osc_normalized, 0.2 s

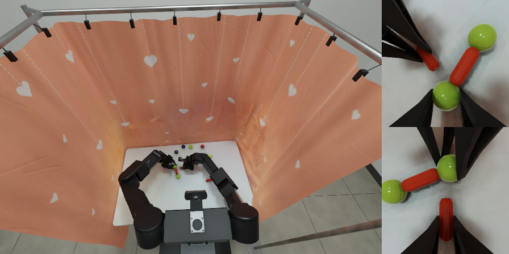R 462 69 26, -2 57 -82, 100 -5 -6, 17. L 473 145 27, -15 -62 -77, -72 61 -35, 33. Camera -117 26 1252, 63 -2 -78, -3 -100 -1

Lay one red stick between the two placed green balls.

[-0.002, 0.007, -0.001, 0.000, 0.000, 0.000, 0.94, 0.000, 0.000, 0.000, 0.000, 0.000, 0.000, 0.48]
